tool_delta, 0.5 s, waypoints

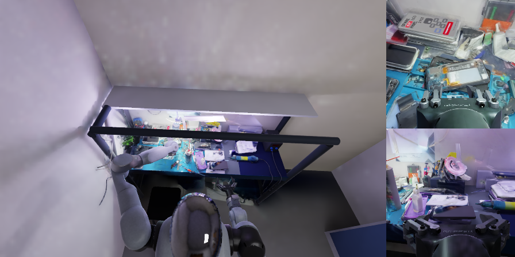R 254 1130 469, -10 29 95, 99 0 10, 102. L -167 1178 775, -11 79 60, 98 0 18, 52. Camera 1239, 2 77 64, 100 -2 0

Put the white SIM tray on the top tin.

L475506502501499499501
